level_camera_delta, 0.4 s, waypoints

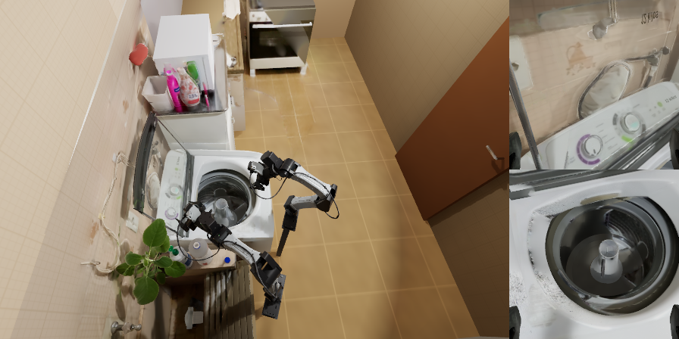R -5 1177 663, -69 72 7, 15 5 99, 97. L -335 1147 470, -83 16 53, 53 -6 85, 97. Camera 1939, 0 85 52, 100 0 0

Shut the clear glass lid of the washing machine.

R521489510502506492501 L441462499501491515501
